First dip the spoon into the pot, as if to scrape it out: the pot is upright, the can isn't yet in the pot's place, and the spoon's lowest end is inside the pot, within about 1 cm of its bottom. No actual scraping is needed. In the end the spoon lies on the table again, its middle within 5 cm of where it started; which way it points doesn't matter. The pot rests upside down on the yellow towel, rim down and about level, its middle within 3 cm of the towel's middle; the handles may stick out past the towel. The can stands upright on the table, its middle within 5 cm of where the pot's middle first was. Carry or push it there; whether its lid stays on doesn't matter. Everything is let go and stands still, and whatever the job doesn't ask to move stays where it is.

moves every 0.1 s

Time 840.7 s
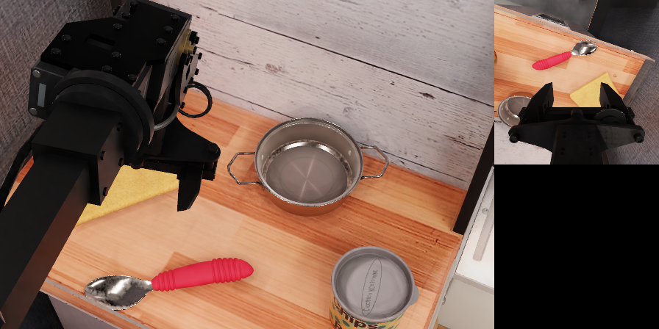C556 R479618325489599507402488514056

R502503500499508499490
R504505502498516499490
R505509502498518499494
R505512503498517499500
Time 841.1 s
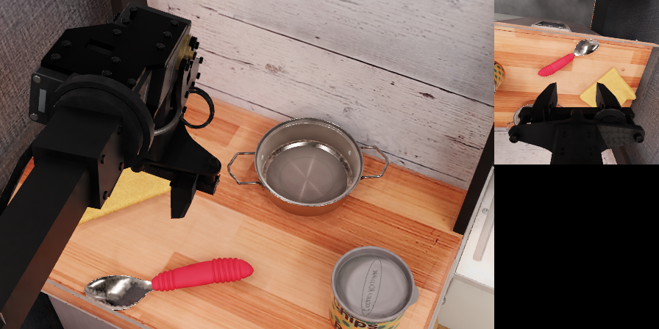C556 R480619325491599506407490535047

R506514503498517499500
R507518502497518499500
R506521501497518499500
R507522501497518499500
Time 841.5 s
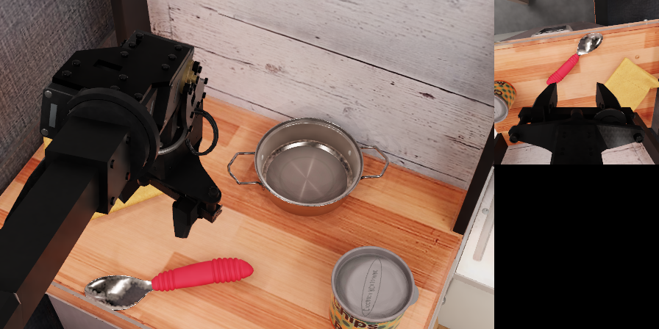C556 R481626326495600505419492558047

R507523501497518499500
R507523502497518499500
R507524501497518500500
R507524501497518500500
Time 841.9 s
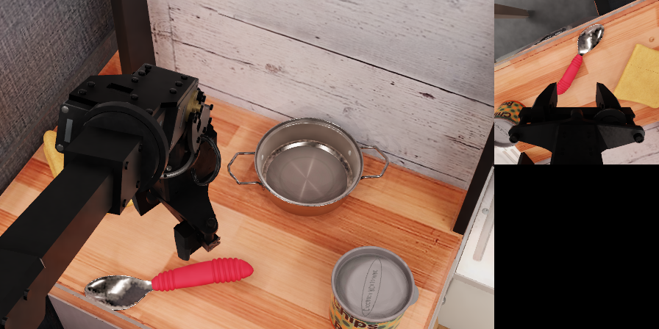C556 R483634326497600503437495577047

R506524500497518499500
R506522500497516499500
R505515500498511500500
R504513500498509500500
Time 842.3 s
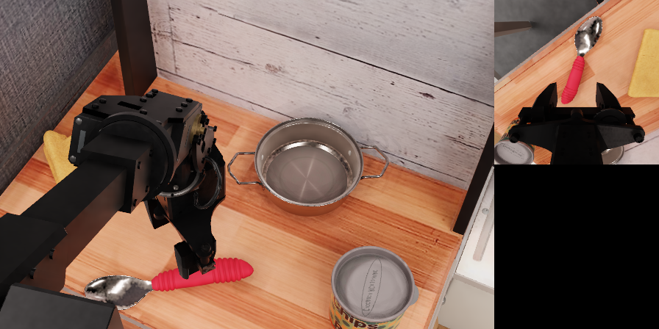C556 R484641327498600501453498588047

R504511501499511499500
R504511501498510499500
R503509501499507500500
R502510501499508500500
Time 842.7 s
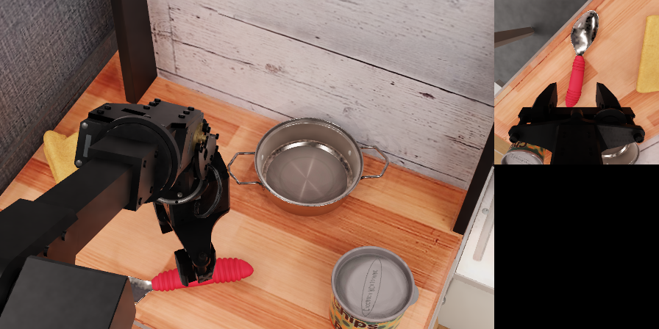C556 R485644327500600499465500594047

R501510501499511500500
R501510501498511500500
R502507500498507499500
R501504501
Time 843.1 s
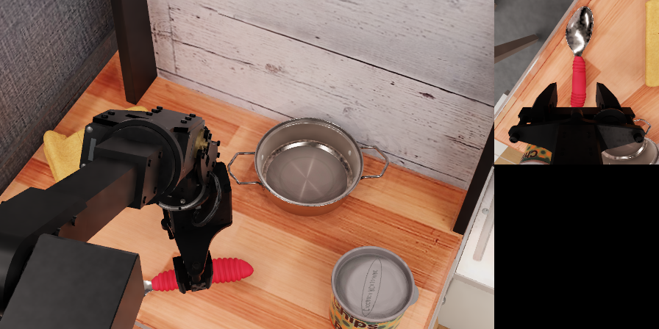C556 R485646326500600497478503598047

R500502502
R500502502
R500502502
R501502502
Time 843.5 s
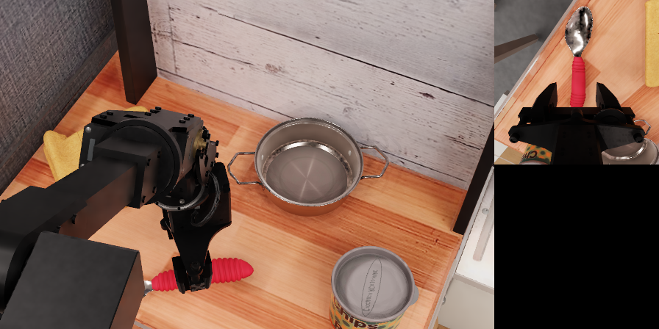C556 R485647326500600497478503598047

hold
hold
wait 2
R500510502501499500500
R499520503501498500500
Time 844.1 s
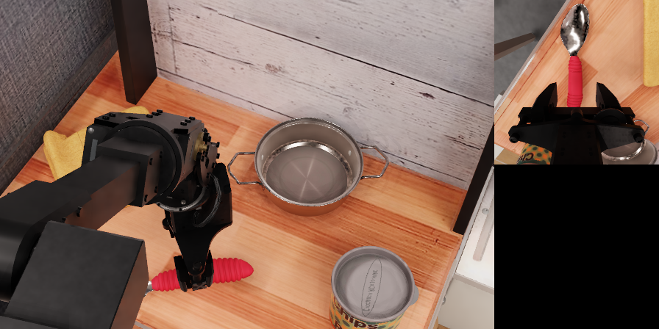C556 R486649328501600499478501598047

R498522500
R498521497
R498516499500500502500
R498512498
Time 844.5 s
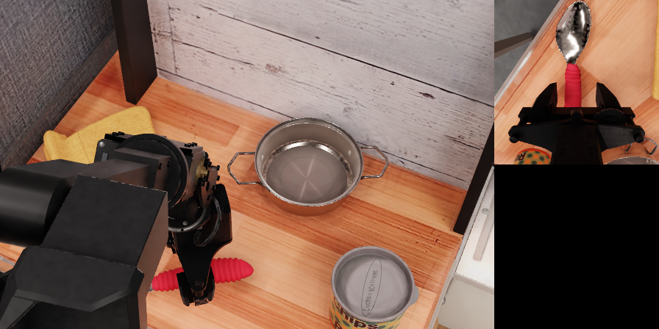C556 R485656328501600499477501597047

R499505499500501501460
R499502498499501501460
R500501498499501501468
R500501498499501501481
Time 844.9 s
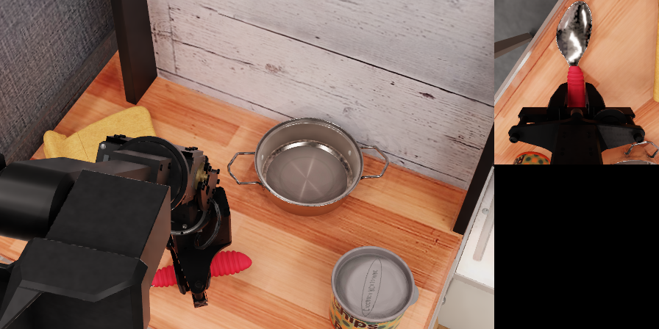C556 R485657328501600499477501597021

R499501498499501501481
R500501499500501501481
R500493500
R501485501
R502478503501501499490
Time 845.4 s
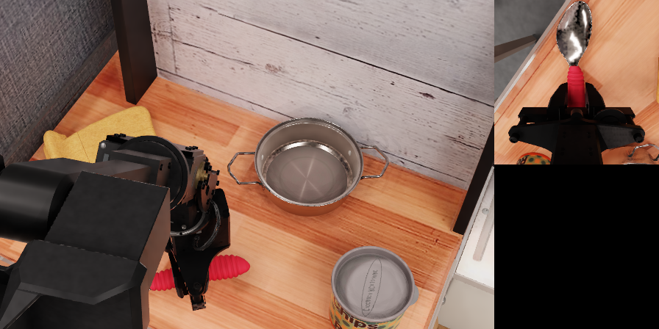C556 R485656327499600497477503597021

R502473503
R501480503
R501490503
R502495502
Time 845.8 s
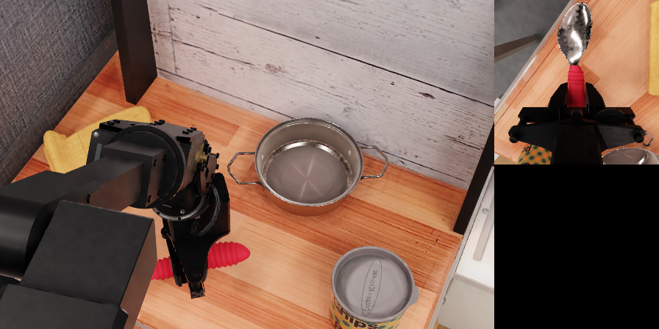C556 R485651327499600497477503597021

R502495502
R501496502
R501497502
R501498501
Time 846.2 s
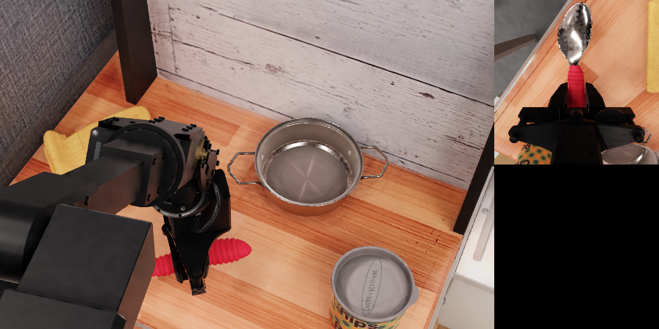C556 R485650327500600498477502597021

hold
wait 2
R505495502500505494490
R509491504499511488490
R514488508498511487490
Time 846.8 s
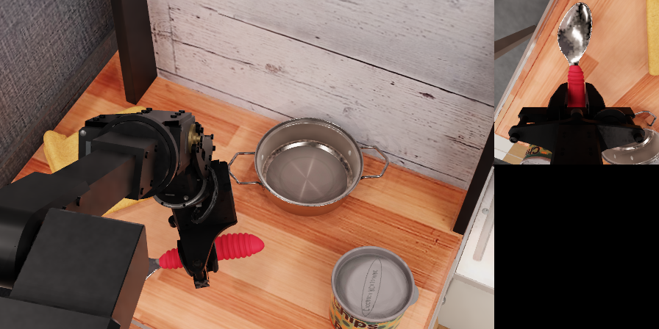C556 R489647328511599496488505599021

R518487511497510487490
R525487512497511487490
R529488512497511489490
R523493508497508492490
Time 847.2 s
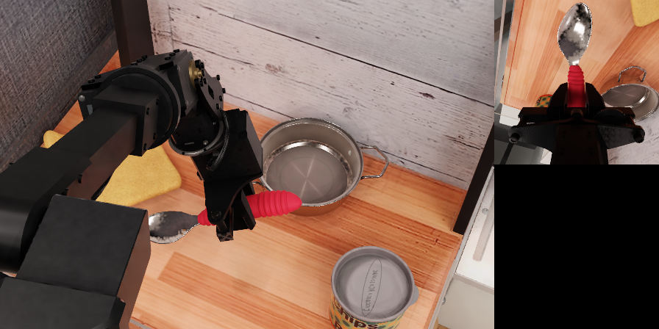C556 R497640334528596493503507600021

R525494508497509492490
R530491510497511490490
R527493509498509492490
R527494509498509492490
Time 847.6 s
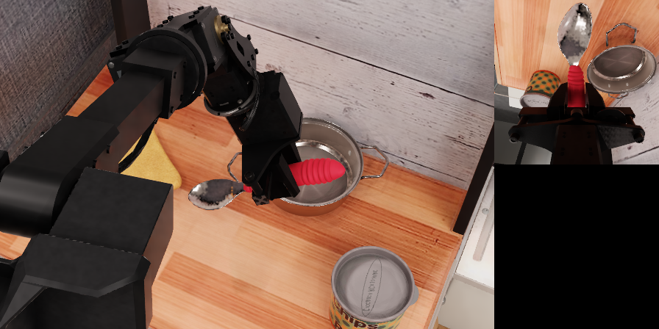C556 R507635339539591487516507599021

R531493510496511490490
R525497507497509492490
R524499507498510492490
R528498508496512489490
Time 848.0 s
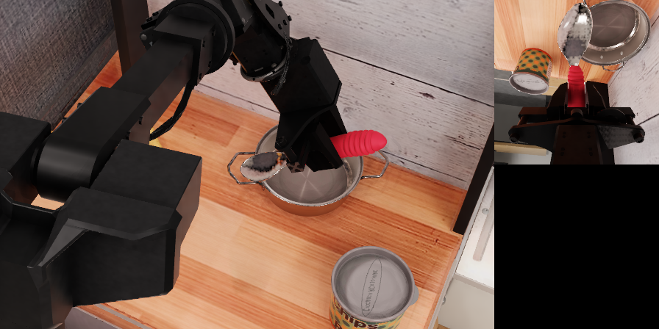C556 R517631343550584480530505595021

R525501508496513487490
R519505506496513487490
R509515505496508491490
R501521504498504495490
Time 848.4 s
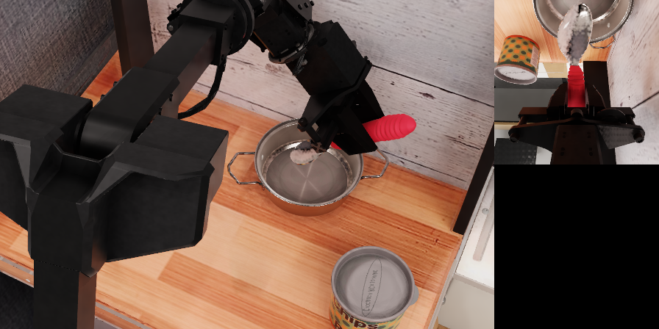C556 R523632346559575469545501589021

R498518501498502498490
R497515501
R496515501
R497515500
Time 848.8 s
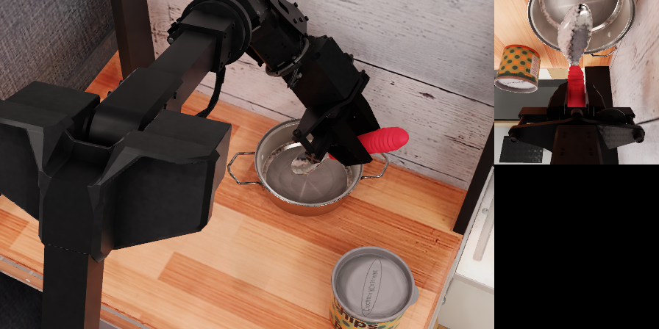C556 R523636346559574467548500588021

R498513501
R498513500
R497514500498498501490
R497513500498498501490
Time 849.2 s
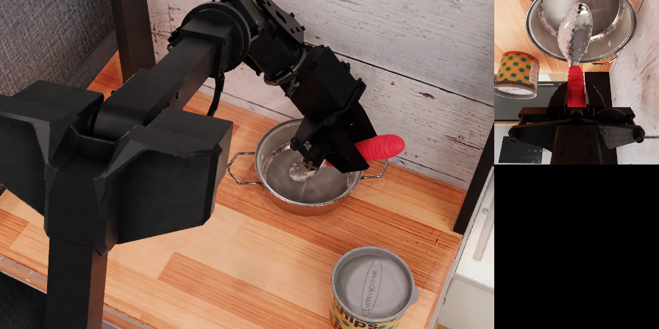C556 R523639346560573467547501588021

R497511500
R498508500
R498506500
R499505500
R499505500
R499506499
R499504499
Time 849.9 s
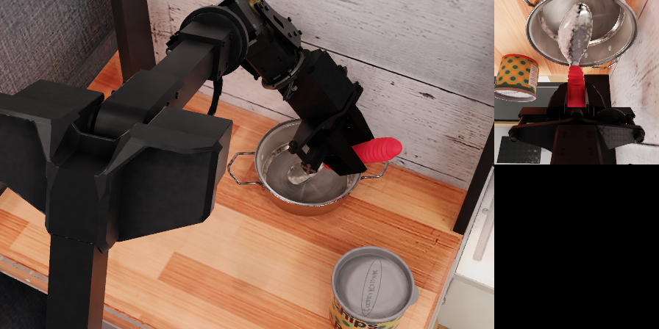C556 R522640347560573468546501589021

R499504499
R499503500
R499502500
R499503499
R499503499
hold
R505483498
R510465496501502500490
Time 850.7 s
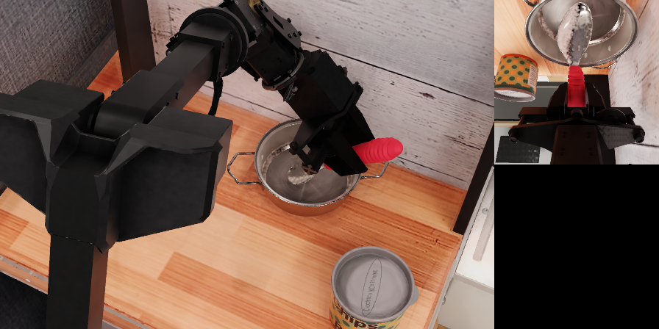C556 R522640346560573468545502589021

R505469495503497506490
R498479493504492511490
R489486492505490513490
R480494490505489514490
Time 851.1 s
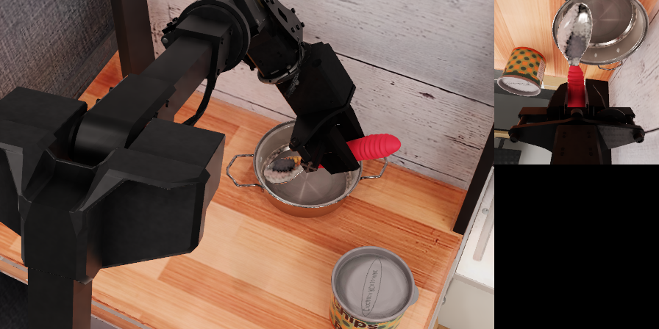C556 R519637344551583475532509594021

R475498488505488513490
R471501487505489512490
R479498491504492508490
R477501492503492508490
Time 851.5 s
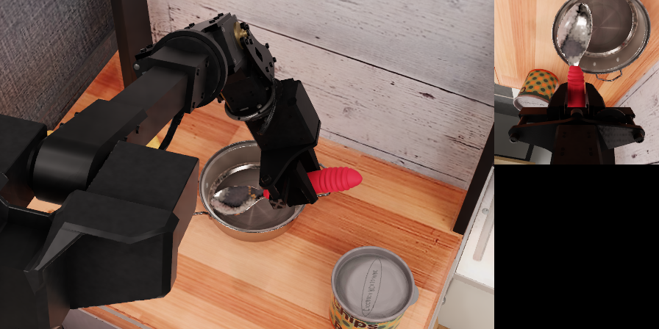C556 R509640339539591483518510598021

R473504492504490510490
R474503491503492509490
R475505491503491509490
R472508491504489511490
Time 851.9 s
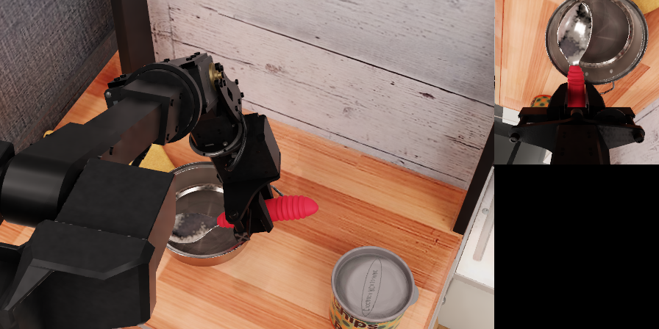C556 R499646335527596489504510599021

R477506491504492509490
R479505493504492509490
R480507493503491510490
R482507493502493509490
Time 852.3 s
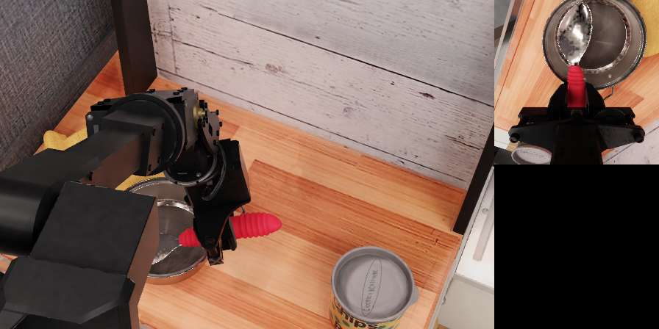C556 R492648333517599498492504600021

R486510493501493509490
R489513491500493511490
R491515489498495510490
R494515488497499508490
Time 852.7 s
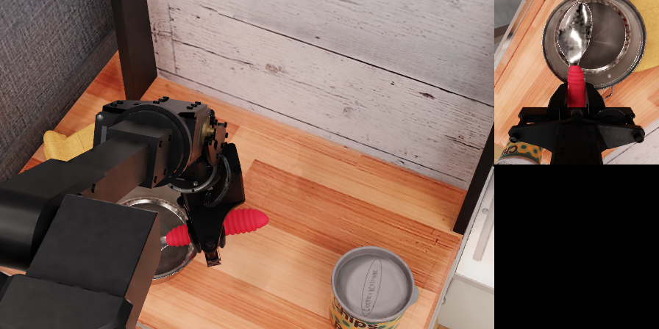C556 R489648334506600506479496598021

R494516489496500505490
R494518489495500504490
R494520489495500503490
R494522489495500503490
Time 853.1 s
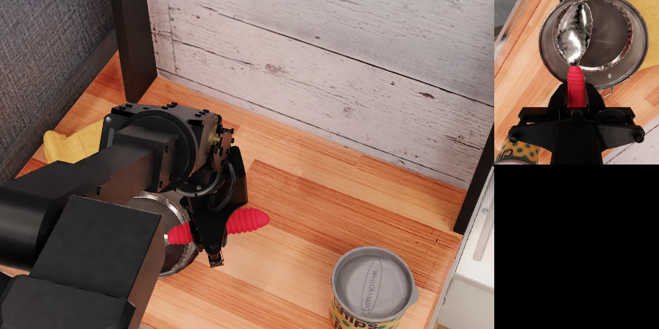C556 R489649335504600509479492597021

R493523487493499504490
R494522486492500504517
R493520486492501503517
R492520484490500504513
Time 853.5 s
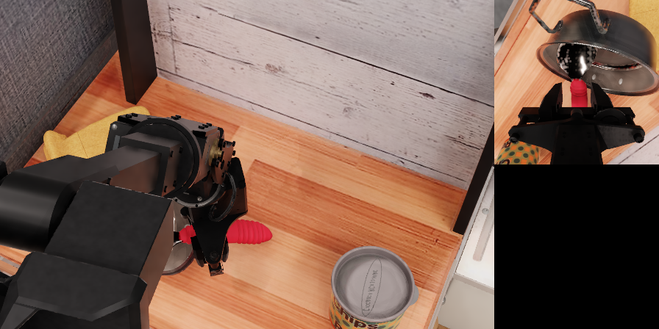C556 R489652334503600509479492597035

R495511489493499503500
R494512489494499502500
R495512489494500502500
R495511489494500503500
R494512488493499503500
R494512489493500502500
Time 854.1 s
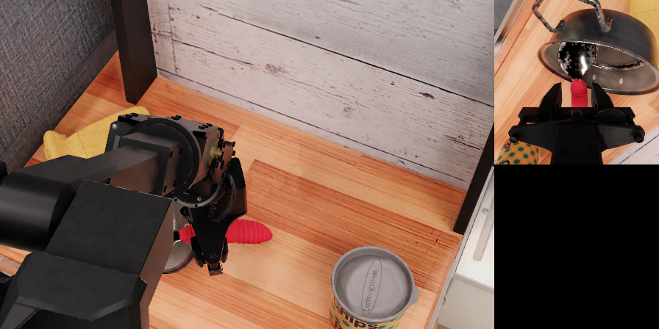C556 R489652334503600509479492597035

R495511489494500502500
R495512489494499502500
R495512489493499502500
R495512488493499502500
R495512489494498502500
R495511489494498502500
R495511488493499502500
R496508492493499502500
R498504495493499502500
R498501496493499502500
R499498499494499502500
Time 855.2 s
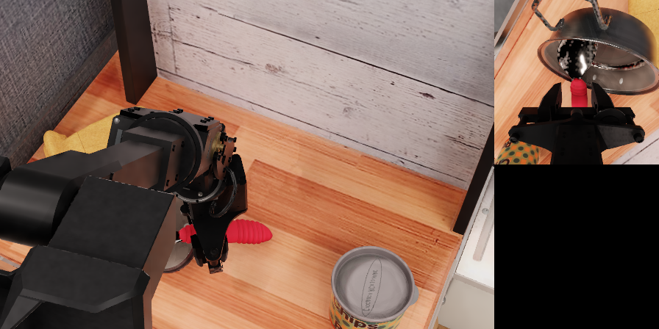C556 R489652334502600506479494598036

R499497499495499502500
R500495501497499501500
R499492501
R498491502
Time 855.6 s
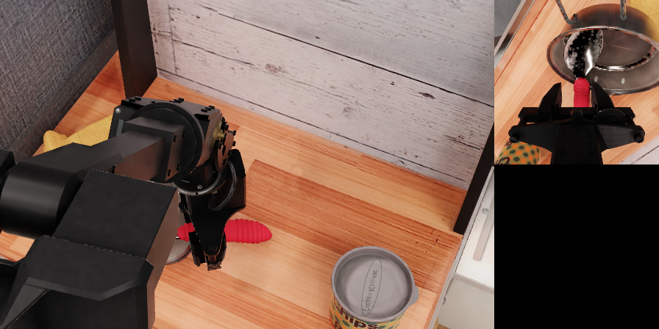C556 R488652334500600500478500598036

R498489501
R498487501
R498487501
R498486502
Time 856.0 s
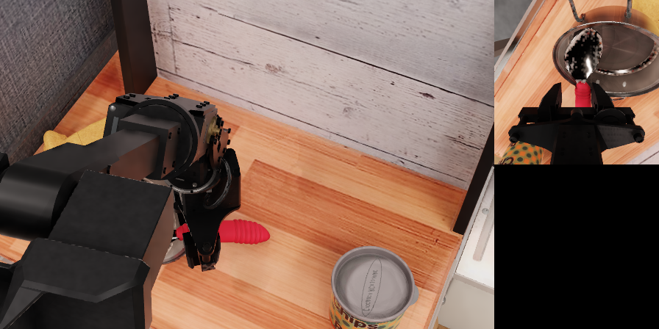C556 R487651333499600497478502598036

R498485503
R499485502
R502485502501499500511
R504484503501500500511
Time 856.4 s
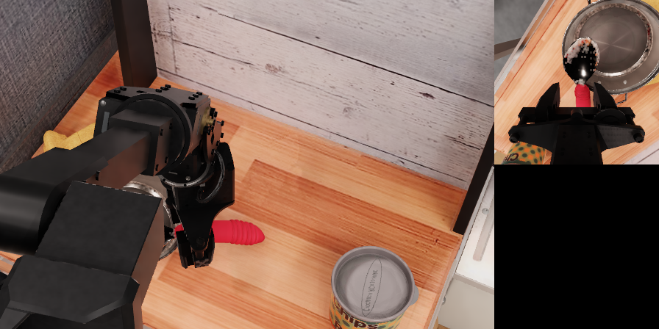C556 R486649332499600496478504597040

R510483504502500499506
R515481504
R515483505503501499500
R514486504503501499500
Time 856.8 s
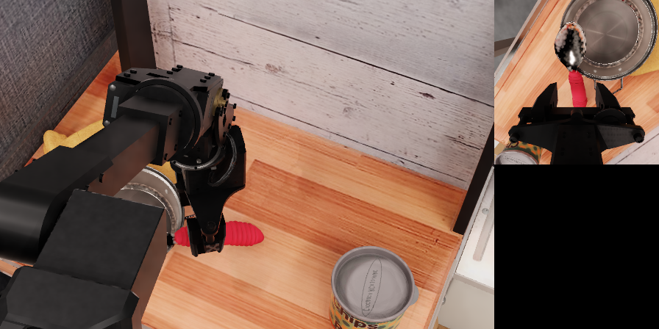C556 R488645334499600496478503597046

R513488502
R512489502
R511489502
R509491501
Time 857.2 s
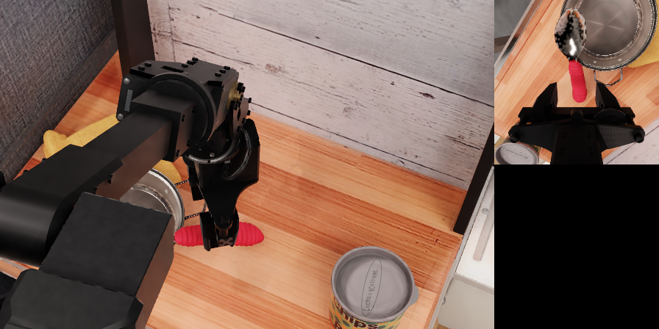C556 R490644334499600497478503597046

R507491501
R505492501
R505492501
R504492501
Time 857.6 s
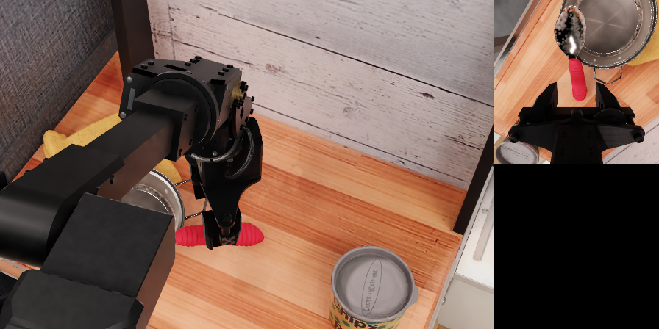C556 R491643335499600497478503598046

R505493501
R503494500
R503496500
R501498500
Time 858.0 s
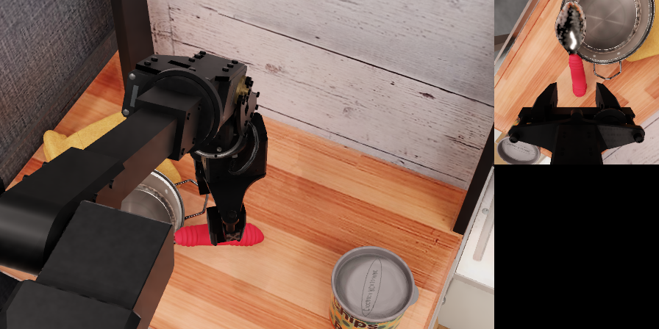C556 R492642335499600498479502598046

hold
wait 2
R506504504498501507500
R512508509496501514500
R515513509496503518500
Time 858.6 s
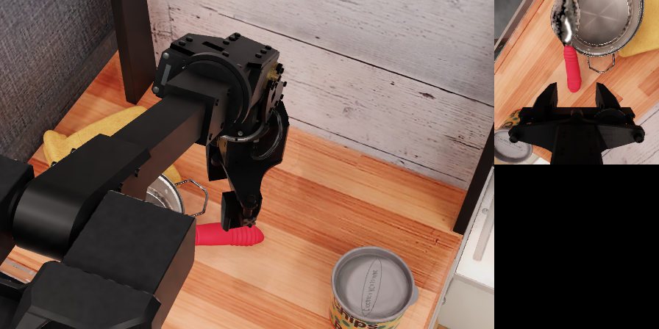C556 R494641337489599497476501597046

R513518505494503519500
R507519503494503519500
R505520503494503518500
R497526499495502512500
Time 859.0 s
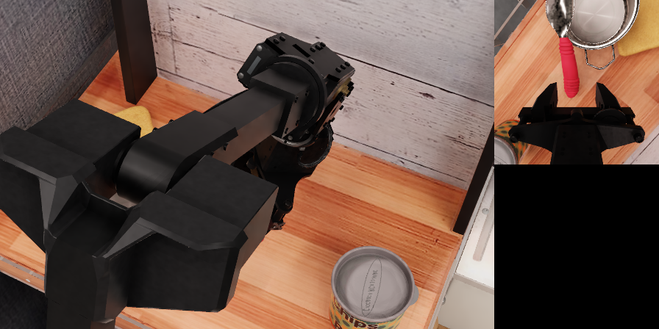C556 R497647339466593489477504597046

R492531497497502506500
R492520498499501503500
R493513498
R491511500
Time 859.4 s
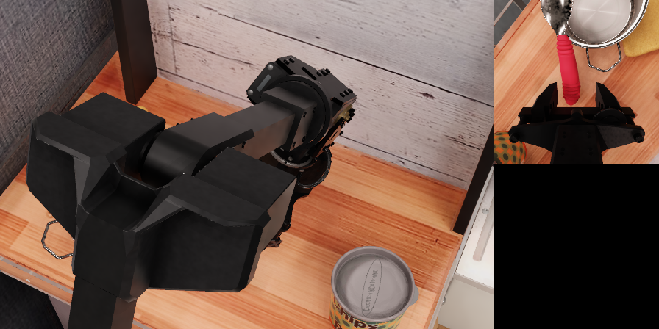C556 R496652338463592488478504598046

R492511499
R492511499499499501500
R493508500499499501460
R494506500499499501460
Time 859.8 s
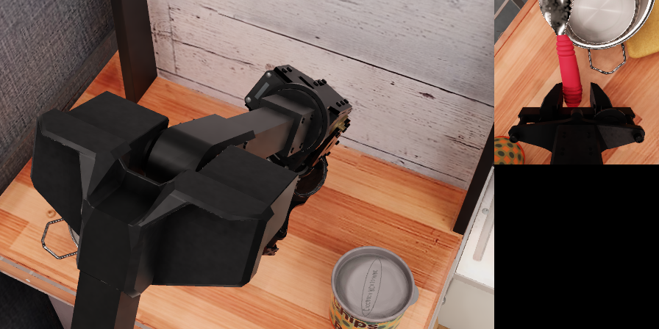C556 R495655338463592488478504598028

R494505500499500501468
R495504501500500501478
R495504501500500501478
R495504501500500501478
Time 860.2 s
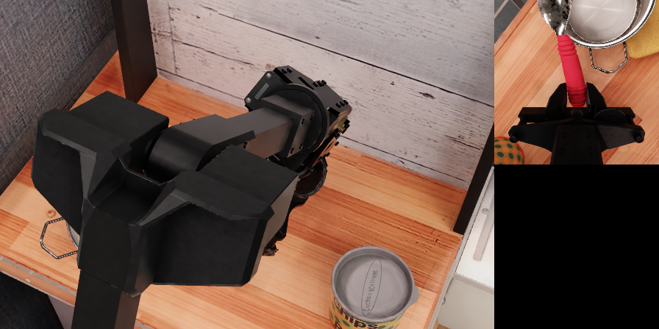C556 R495655338462592488478504598023

R500495502
R505486503500500499490
R508482503
R509481502
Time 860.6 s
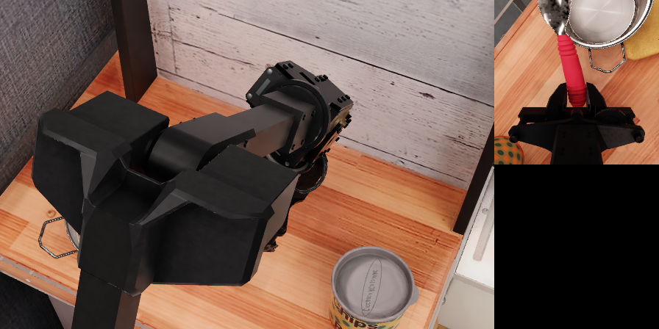C556 R495653338461591487477504597023

R508486501
R506492500
R504496499
R504496499
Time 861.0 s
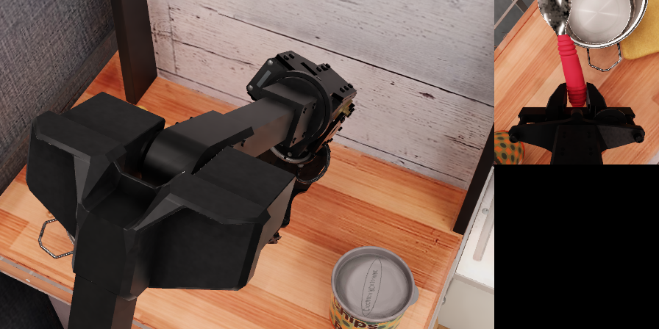C556 R496651339462591487477504597023

R504496499
R503497500
R503498500
R502499499
